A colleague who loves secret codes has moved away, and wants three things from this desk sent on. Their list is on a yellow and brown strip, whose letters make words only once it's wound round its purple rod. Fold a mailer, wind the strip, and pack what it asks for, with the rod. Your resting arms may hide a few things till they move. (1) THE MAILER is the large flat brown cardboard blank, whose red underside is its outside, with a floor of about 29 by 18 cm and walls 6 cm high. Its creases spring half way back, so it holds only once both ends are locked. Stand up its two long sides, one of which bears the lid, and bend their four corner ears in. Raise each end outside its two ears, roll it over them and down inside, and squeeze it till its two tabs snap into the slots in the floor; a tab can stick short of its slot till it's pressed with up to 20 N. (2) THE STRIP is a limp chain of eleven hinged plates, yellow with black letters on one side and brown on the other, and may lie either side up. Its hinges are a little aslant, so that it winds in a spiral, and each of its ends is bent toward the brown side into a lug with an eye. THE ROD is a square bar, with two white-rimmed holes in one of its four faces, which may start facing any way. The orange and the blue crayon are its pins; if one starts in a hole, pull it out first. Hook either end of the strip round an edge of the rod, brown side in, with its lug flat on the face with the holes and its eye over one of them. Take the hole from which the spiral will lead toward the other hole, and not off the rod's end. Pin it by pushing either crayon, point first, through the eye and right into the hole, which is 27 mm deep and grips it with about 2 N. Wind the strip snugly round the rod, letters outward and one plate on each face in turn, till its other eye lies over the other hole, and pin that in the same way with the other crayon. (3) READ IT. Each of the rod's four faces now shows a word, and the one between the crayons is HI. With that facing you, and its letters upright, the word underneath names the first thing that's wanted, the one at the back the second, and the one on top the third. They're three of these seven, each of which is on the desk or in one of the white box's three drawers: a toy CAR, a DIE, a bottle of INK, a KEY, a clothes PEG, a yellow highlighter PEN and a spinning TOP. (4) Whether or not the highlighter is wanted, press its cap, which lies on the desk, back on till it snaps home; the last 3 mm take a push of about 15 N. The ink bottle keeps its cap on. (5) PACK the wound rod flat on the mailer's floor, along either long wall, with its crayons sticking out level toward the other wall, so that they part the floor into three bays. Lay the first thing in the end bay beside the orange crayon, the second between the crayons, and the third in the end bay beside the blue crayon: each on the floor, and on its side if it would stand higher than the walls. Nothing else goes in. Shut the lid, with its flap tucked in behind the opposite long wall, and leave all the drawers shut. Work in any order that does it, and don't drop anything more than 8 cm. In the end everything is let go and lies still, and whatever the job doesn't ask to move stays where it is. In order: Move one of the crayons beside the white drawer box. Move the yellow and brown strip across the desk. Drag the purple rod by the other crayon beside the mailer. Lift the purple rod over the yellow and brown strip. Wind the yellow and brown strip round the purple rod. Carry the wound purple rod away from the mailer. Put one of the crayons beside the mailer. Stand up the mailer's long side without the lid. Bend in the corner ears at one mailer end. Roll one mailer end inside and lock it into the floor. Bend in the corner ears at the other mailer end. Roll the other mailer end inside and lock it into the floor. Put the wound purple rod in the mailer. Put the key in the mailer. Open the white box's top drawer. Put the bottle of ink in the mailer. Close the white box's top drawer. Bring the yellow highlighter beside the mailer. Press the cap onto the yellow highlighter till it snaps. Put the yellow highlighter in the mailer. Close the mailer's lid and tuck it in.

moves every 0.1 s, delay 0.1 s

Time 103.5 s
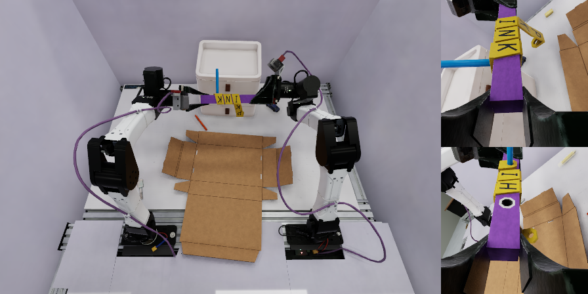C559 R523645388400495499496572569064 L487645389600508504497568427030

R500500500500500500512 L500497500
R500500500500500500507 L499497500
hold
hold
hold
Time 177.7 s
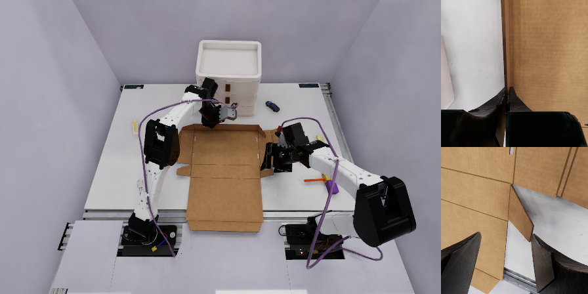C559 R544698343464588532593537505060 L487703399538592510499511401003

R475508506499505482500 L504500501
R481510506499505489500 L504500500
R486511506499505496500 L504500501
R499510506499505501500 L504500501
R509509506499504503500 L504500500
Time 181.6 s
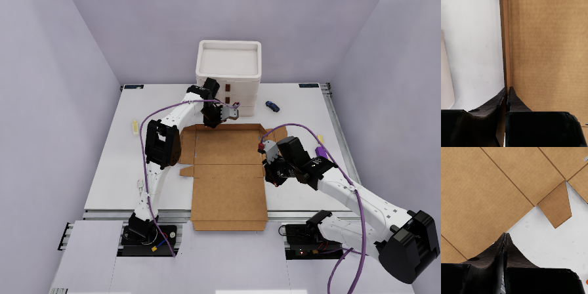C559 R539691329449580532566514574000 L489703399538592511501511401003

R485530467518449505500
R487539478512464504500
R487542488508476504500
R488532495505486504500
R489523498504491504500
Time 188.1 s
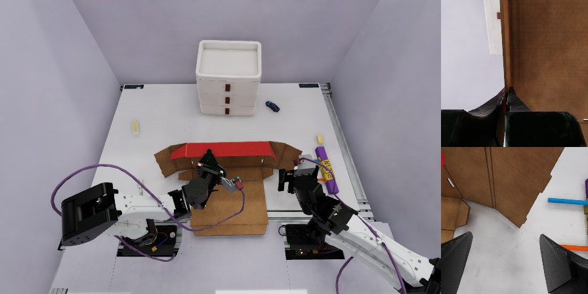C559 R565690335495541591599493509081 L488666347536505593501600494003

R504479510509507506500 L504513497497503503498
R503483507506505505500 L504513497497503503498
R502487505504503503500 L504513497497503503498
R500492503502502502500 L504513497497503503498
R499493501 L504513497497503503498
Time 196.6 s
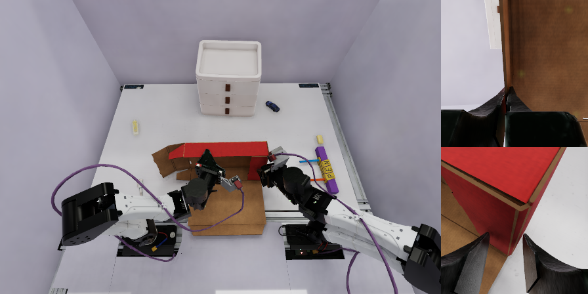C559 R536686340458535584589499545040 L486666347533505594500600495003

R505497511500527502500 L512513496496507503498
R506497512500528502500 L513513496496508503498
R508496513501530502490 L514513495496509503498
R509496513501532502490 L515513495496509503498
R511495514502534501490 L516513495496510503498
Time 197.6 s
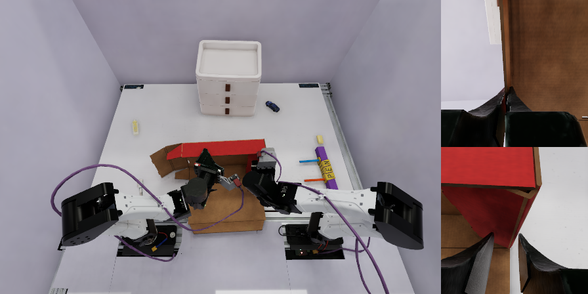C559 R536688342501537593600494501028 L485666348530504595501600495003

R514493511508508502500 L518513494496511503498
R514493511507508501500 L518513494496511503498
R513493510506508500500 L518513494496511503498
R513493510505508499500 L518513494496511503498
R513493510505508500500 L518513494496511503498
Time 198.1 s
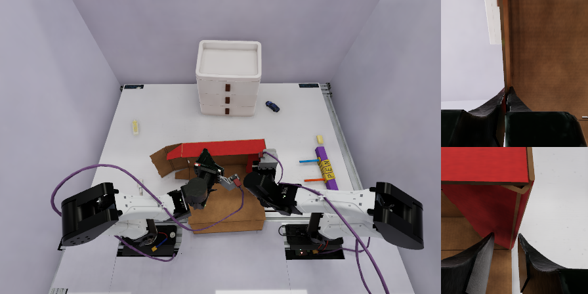C559 R536688342501535594600496501028 L485666348530504595501600495003

R513493510505508500500 L518513494496511503498
R513493510505509500500 L518513494496511503498
R513492510505509500500 L518513494496511503498
R514493512507508500500 L518513494496511503498
R513494513508507500500 L518513494496511503498
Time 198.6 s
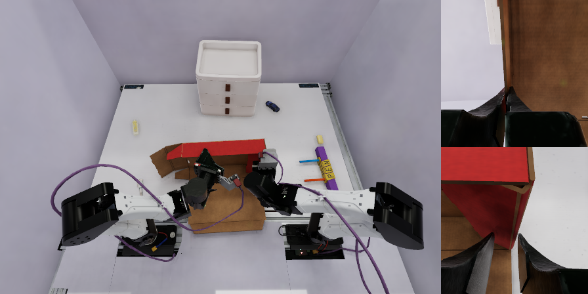C559 R536688343500535594600496501028 L485666348530504595501600495003

R513495513509506499500 L518513494496510503498
R513496512509505498500 L517513494496510503498
R513497513508505498500 L517513494496510503498
R513497513508505498500 L517513494496510503498
R512498513508505497500 L517513495496510503498
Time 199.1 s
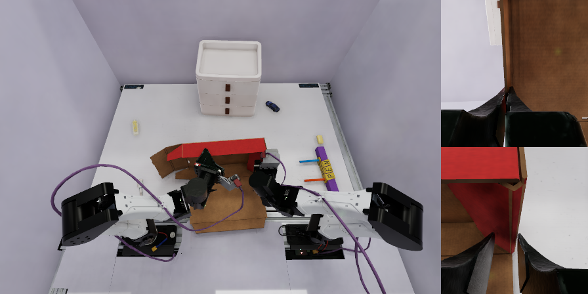C559 R537688346499528596600500502027 L485666348531504595501600495003

R512499512508505497500 L516514495496510503498
R511500512508506497500 L516514495496509503498
R512500512508506497500 L515513495496509503498
R512499512506506497500 L515514495496509503498
R512499512504506497500 L515513495496509503498
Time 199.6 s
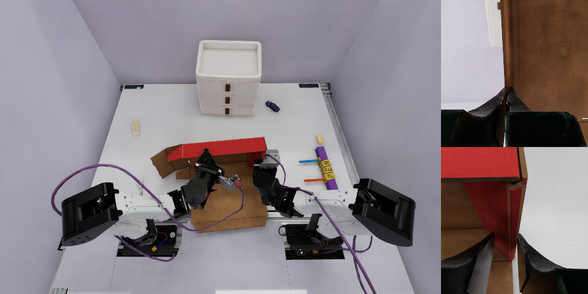C559 R537689349498522598600500502027 L485666348531504595501600495003

R512498509502506497495 L515514495496509503498
R512498507502506497500 L514514495496509503498
R512498504501506497474 L514514495496509503498
R512498503501506498476 L514514495496508503498
R512498503501506498484 L514514495496508503498
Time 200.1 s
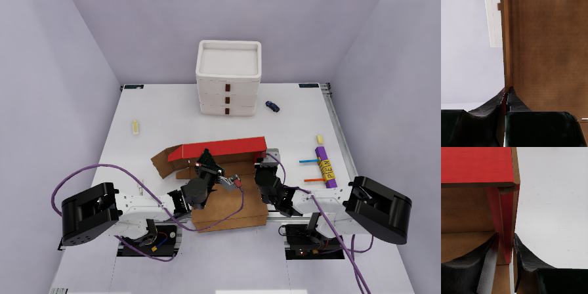C559 R538689350499520598600498501015 L486666348532504595501600495003

R509498502501505499488 L514513495496508503498
R509498502501504499488 L514513495496508503498
R509498502501504498488 L514513495496508503498
R509498502501504498490 L514513495496508503498
R509498502501505498490 L514513495496508503498
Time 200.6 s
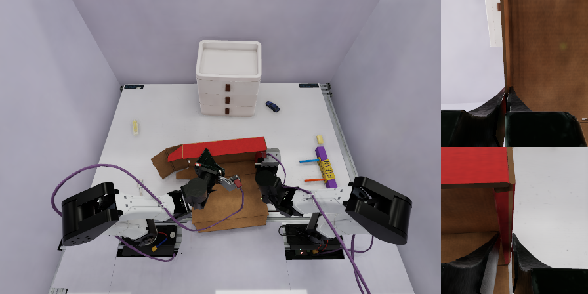C559 R539689350499520598600498501013 L486666348532504595501600495003

R509498502501505498490 L514513495496508503498
R509498502501504499490 L514513495496508503498
R508499502501504498490 L514513495496508503498
R508499502501504499490 L514513495496508503498
R508499502501504499490 L514513495496508503498
R508499502501504499490 L514513495496508503498
R502498501501504499518 L514513495496508503498
R495498500501504499518 L513513495496508503498
R495498500501504499516 L513513495496508503498
R490500499 L513513495496508503498
R489500498 L513513495496508503498
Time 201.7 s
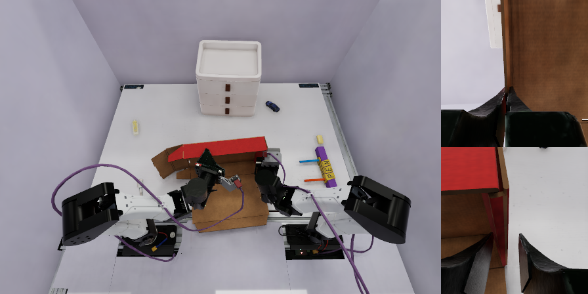C559 R541689351505519598600497496030 L486666347533504594501600495003

R490500498 L512514495496508503498
R490501501 L512513495496507503498
R491501503 L512514495496507503498
R491501503 L512513495496507503498
R492501502 L512514495496507503498
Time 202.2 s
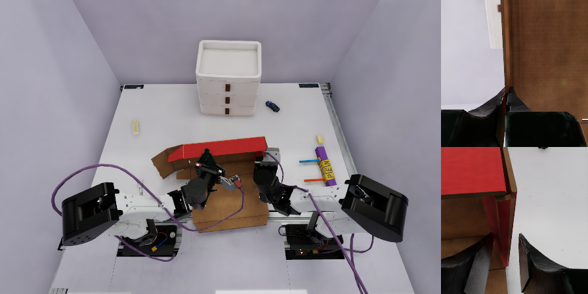C559 R540689352506518598600496495030 L486666347533504594501600495003

R494501502499497501470 L512513495496507503498
R495501502499497501470 L512513495496507503498
R495501501499498500480 L511514496496507503498
R496501501499498499486 L510513496496506503498
R495501501499498499486 L510513496496506503498
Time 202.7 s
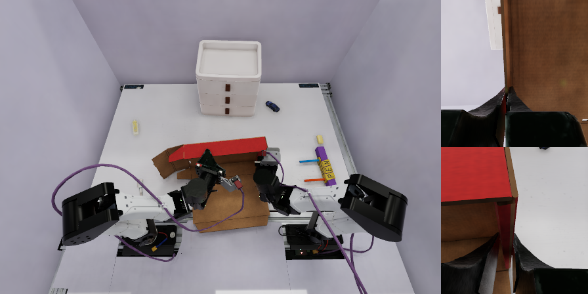C559 R540688352505518598600498495015 L487666347534504594501600495003

R496501501499498499486 L510514496496506503498
R496501501 L510513496496506503498
R495501501 L510514496496506503498
R496501501 L510514496496506503498
R496501501 L510514496496506503498
R496501500 L510514496496506503498
R496501500 L510513496496506503498
R496501500 L510514496496506503498
R496501500 L510513496496506503498
R496501500499498499516 L510513496496506503498
R495501500499498499516 L510513496496506503498
R495501500499498499515 L510514496496506503498
R494502498499497501500 L510513496496506503498
R496504497499497501500 L510513497496506503498
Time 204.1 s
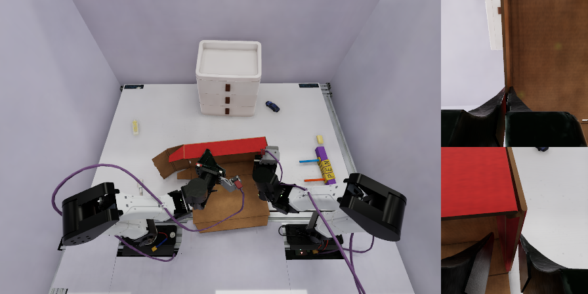C559 R540688353506518598600496494029 L487666347534504594501600495003

R496504496499497501500 L510513497496506503498
R498504497 L510513496496506503498
R500503497 L510513497496506503498
R501503498 L510513496496506503498
R501503498 L510513497496506503498
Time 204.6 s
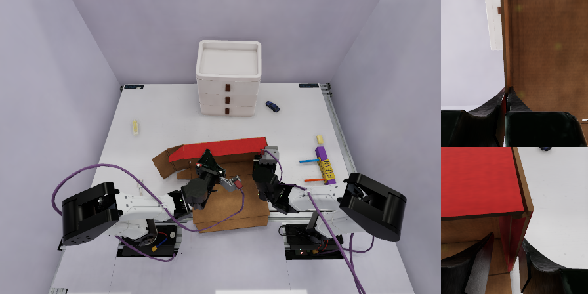C559 R539688353505519598600496496029 L487666347534504594501600495003

R503503498500500500471 L510513497496506503498
R504503497500500500471 L510513496496506503498
R503502498500499501481 L510513496496506503498
R500503497499497499486 L510513496496506503498
R501503497499498499486 L510513496496506503498
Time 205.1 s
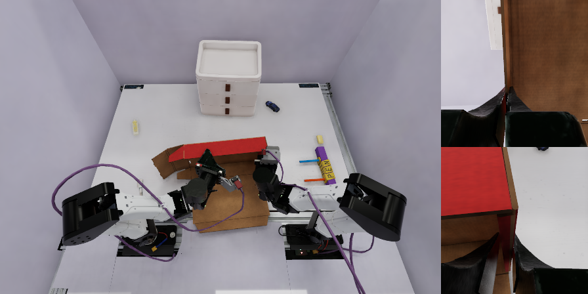C559 R540688353506518598600498494014 L487666347534504594501600495003

R501503497499498499487 L510513496496506503498
R501503497 L510513496496506503498
R501503498 L510513496496506503498
R500503498 L510513497496506503498
R500503499 L509513497496506503498
R500503499 L509513497496506503498
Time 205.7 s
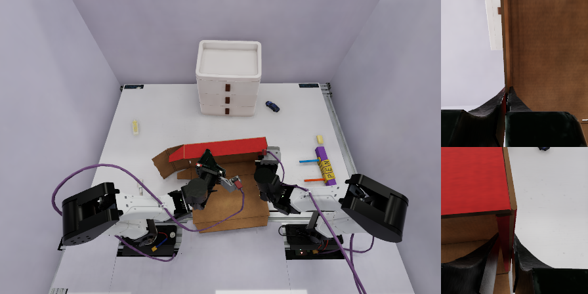C559 R540688353505518598600498495014 L487666347534504594501600495003

R500503499 L509513497496506503498
R500503499 L509513497496506503498
R500503499 L509513497496506503498
R497502499503491499514 L509513497496506503498
R493502499506483499513 L509513497496506503498
R493502499505483499512 L509513497496506503498
R490493503505489502500 L509513497496506503498
R490484507506495505500 L509513497496506503498
R495485506505499505500 L509513497496506503498
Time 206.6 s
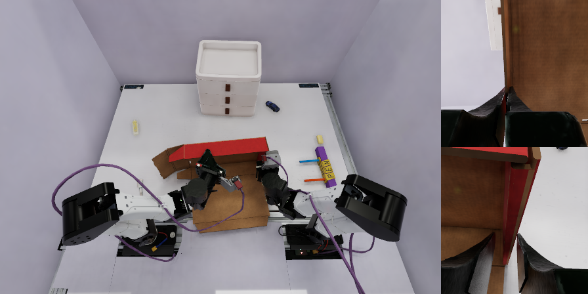C559 R538692351489518598599493513025 L487666347534504594501600495003

R498488511504501505500 L509513497496506503498
R499489516504502505500 L509513497496506503498
R499490520504502505500 L509513497496506503498
R496490522504502505500 L509513497496506503498
R494487519504502505500 L509513497496506503498
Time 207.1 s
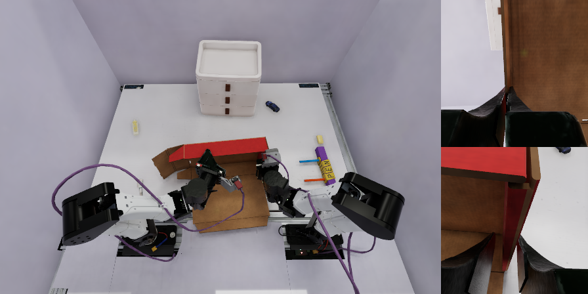C559 R539693353489519598599492513025 L487666347534504594501600495003

R492483516505502506500 L509513497496506503498
R492481513505502507500 L509513497496506503498
R494483511505502506500 L509513497496506503498
R496484511505503506500 L509513497496506503498
R496484511505503506500 L509513497496506503498
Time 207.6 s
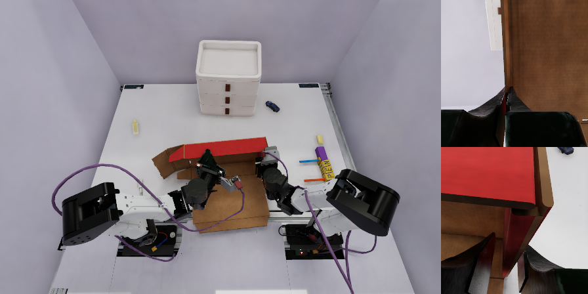C559 R538692355488518598599493514025 L487666347534504594501600495003

R497486509504503505500 L509513497496506503498
R499490506503502504500 L509513497496506503498
R500494502502501502500 L509513497496506503498
R500496501 L509513497496506503498
L509513497496506503498
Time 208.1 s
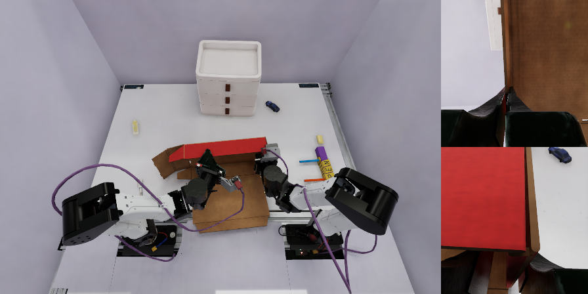C559 R537689357488514598599497512025 L487666347534504594501600495003

L509513497496506503498
L509513497496506503498
L509513497496506503498
L509513497496506503498
R502501500499500500475 L509513497496506503498
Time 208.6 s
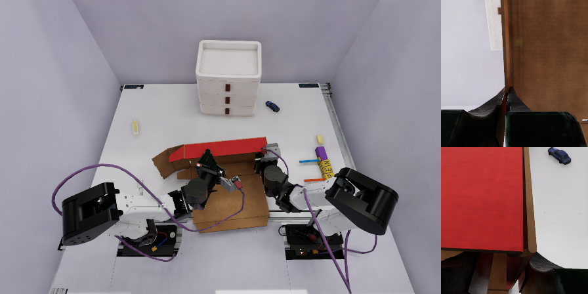C559 R537689358489514598599498512025 L487666347534504594501600495003

R504501500499500500475 L509513497496506503498
R502501500499499500483 L509513497496506503498
R498502498499497499493 L510513497496506503498
R497502497499497499493 L509513497496506503498
R497502497499497499493 L510513497496506503498
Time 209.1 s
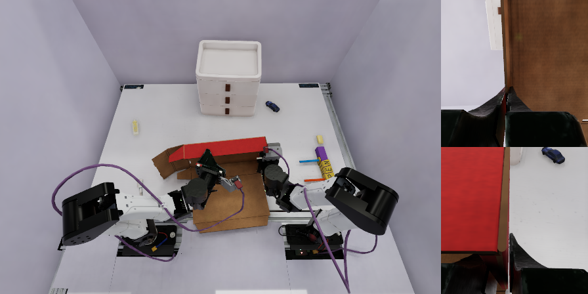C559 R539689358492513599600498508008 L487666347534504594501600495003

R497502497499497499493 L510513496496506503498
R497501497499497499493 L509513497496506503498
R497502497499497499493 L509513497496506503498
R497502497499497499493 L509513497496506503498
R498502498499497498493 L510513496496506503498
R498502498499497498493 L509513497496506503498
R498502498 L509513497496506503498
R498502498 L509514497496506503498
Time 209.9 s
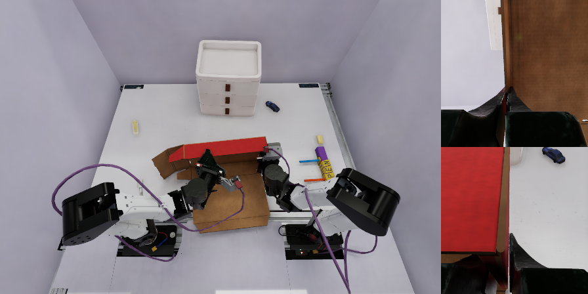C559 R539688358492514599600498509008 L487666347534504594501600495003

R499502499 L509514496496506503498
R499502499 L509514497496506503498
R499502499 L509514497496506503498
R499502499 L509514497496506503498
R499502499 L509514497496506503498
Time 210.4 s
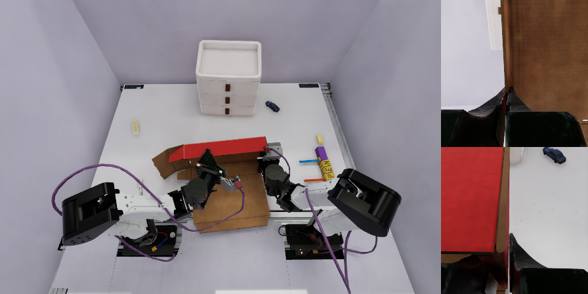C559 R539688358491514599600498509008 L487666347534504594501600495003

R499502499 L509514497496506503498
R499502499 L509514497496506503498
R499502499 L509514497496506503498
R499502499 L509514497496506503498
R499502499 L509514497496506503498
R499502499 L509514496496506503498
R499502499 L509514497496506503498
R499502499 L509514497496506503498
R499502499 L509514497496506503498
R499501502497500499493 L508512502493506503498
R499501505494500499493 L507510508490505502498
R498501511486500498493 L504506520483504500498
R497501518479500497493 L503503531477504499498
R496502520474501497493 L501503538473503498498
R497504518472502498493 L500503539471503498498
R498508510471502499493 L501505534471503498498
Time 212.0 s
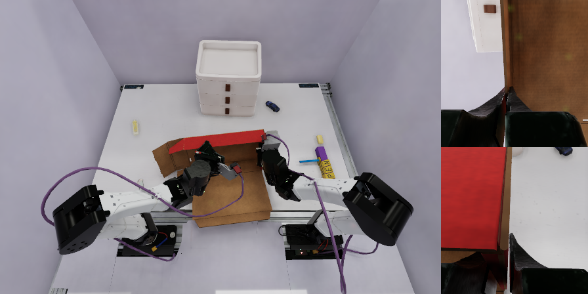C559 R539688365491534593599496511008 L485665359533523591504596474003

R499510505470503499493 L501505530471503497498
R501513499470504499493 L503509525472504497498
R501514495470505499493 L503511521472504497498
R504514490470506499493 L506514517472505497498
R506515487471506499493 L508516514472505496498
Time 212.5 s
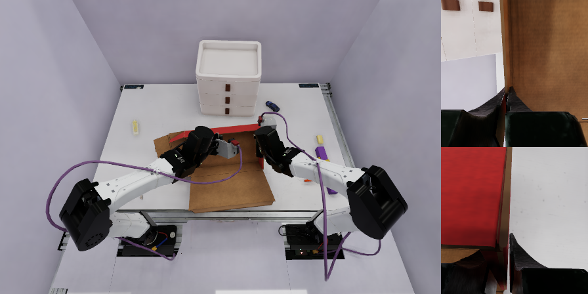C559 R539691366493565576599497511008 L485669369534553578507581442003

R507515484471506499493 L510518510472506496498
R508515482472507498493 L510519507473505495498
R509514481472507498493 L511521505473505495498
R510514480473507497493 L512522504474505495498
R511515480473508497493 L513524503474505495498
